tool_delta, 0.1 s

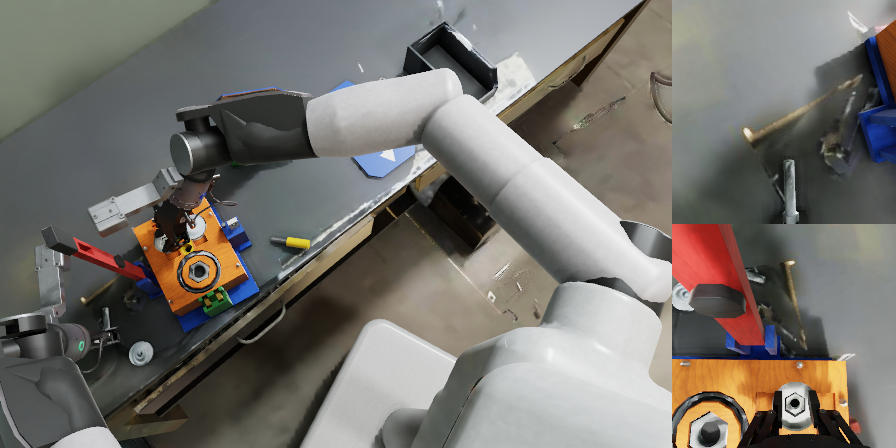R -304 895 271, -43 86 -25, -50 0 86, 24. L -404 946 103, -4 99 13, 97 1 25, 15. Camera 965, 0 95 32, 100 0 0

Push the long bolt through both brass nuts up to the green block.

R509500484500500500499 L502500481500501500485
